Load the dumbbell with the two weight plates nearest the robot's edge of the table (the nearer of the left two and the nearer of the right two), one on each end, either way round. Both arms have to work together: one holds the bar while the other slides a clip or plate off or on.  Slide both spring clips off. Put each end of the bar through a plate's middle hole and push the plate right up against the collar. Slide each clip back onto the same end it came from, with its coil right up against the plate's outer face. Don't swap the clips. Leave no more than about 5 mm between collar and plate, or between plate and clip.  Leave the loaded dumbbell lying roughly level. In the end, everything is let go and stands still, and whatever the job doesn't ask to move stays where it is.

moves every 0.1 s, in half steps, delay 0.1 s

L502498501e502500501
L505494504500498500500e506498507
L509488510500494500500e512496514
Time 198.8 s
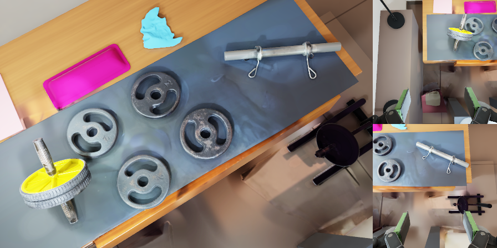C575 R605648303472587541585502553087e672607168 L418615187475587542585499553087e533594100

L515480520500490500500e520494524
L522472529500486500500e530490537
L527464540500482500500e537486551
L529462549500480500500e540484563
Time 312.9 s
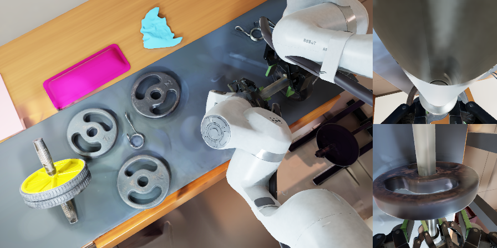C575 R562725334499595468552473419075e612599266 L553735332545576548446480582028e547626204

R477568497 L498504499
R477562499 L498504499
R477560499 L498504499
R477560499 L498504499
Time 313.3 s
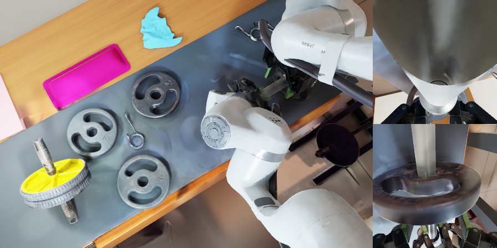C575 R562726333500595468552473419075e612599266 L553735332545576548446480582028e547626204

R477560499 L498504499
R480556502 L498504499
R485540509 L498504499
R492518514 L498504499
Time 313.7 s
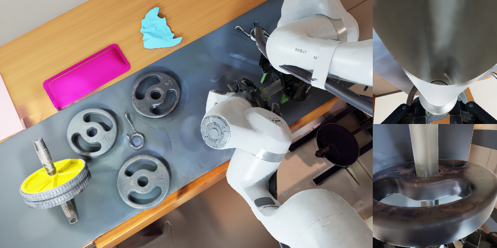C575 R559732332498595468551473418075e610601267 L553735332545576548446480582028e547626204

R498498514 L498504499
R501486513 L498504499
R501484509 L498504499
R498486504 L498504499
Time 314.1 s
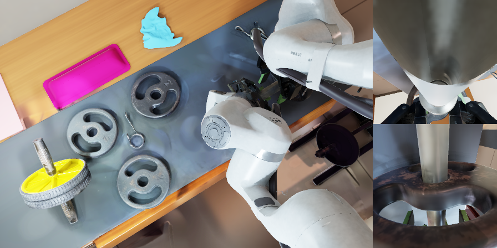C575 R559735333498595470551475418075e609602268 L553735332545576548446480582028e547626204

R499490497 L498504499
R501492494 L498504499
R502496494 L498504499
R503498493 L498504499
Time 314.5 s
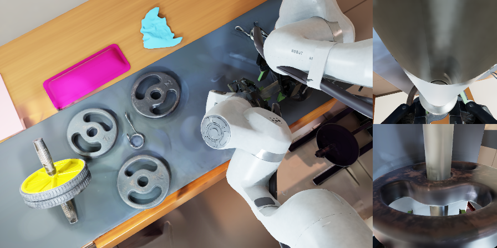C575 R558733334497596471552476418075e609602268 L553735332545576548446480582028e547626204

R505500493 L498504499
R505500493 L498504499
R505500493 L498504499
R504500495 L498504499
R503500497 L498504499
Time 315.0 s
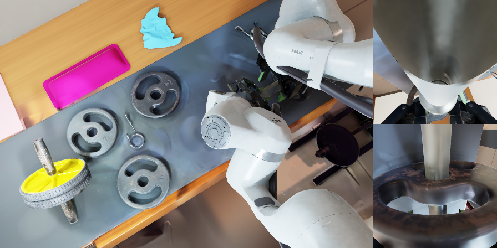C575 R558733334497595470552476418075e609602268 L553735332545576548446480582028e547626204

L498504499
L498504499
R501500498500500500460 L498504499
R501498498500500500460 L498504499
R500498500500500500460 L498504499
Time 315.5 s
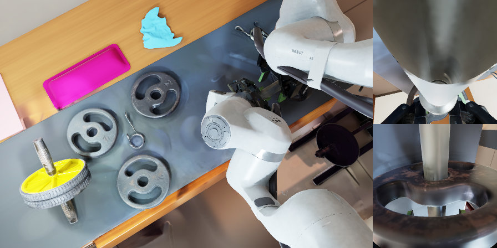C575 R559733333497595470552475418067e609602268 L553735332545576548446480582028e547626204

R500498500500500500460 L498504499
R500500500500500500460 L498504499
R500500500500500500465 L498504499
R500502500500500500472 L498504499
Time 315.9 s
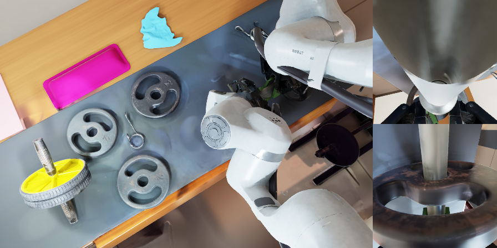C575 R559733333497595470552475418028e609602268 L553735332545576548446480582028e547626204

R500502500500500500472 L498504499
R500502500500500500472 L498504499
L498504499
L498504499
L498504499
L498504499
L498504499
L498504499
L498504499
L498504499
L498504499
L498504499
L498504499
L498504499
R500500500 L501500498498498499534
R500498500 L501498498498498499534
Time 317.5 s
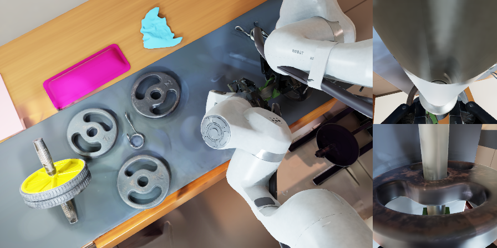C575 R559733333497595470552475418028e609602268 L553735332545576548446480582028e547626204

R500496500 L501498498498498499534
R500492500 L497502497498498499527
R500490504 L473486477497498501515
R501488509 L452466460
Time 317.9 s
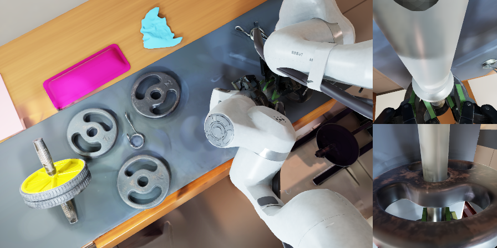C575 R559734332498595469552475418028e609602267 L556733333546574548447480582061e547625204

R500488511 L452466460
R500488511 L452450445493498506521
R500488511 L454438435489502511521
R500488511 L448434423481506524521
